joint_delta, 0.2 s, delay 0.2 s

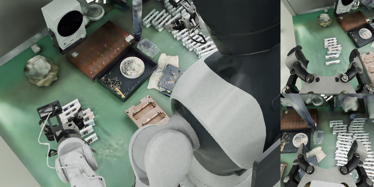R joints -88 -75 91 -126 -75 0 64, 460 -247 196, 81 11 -58, 14 -99 1, 120. L joints 129 -51 -116 -131 41 -6 -27, 366 340 218, 85 -24 -46, -24 -97 5, 120. Camera -182 448 1266, 38 -31 -87, -63 -78 0

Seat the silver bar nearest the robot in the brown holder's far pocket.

L648696538515433651715500
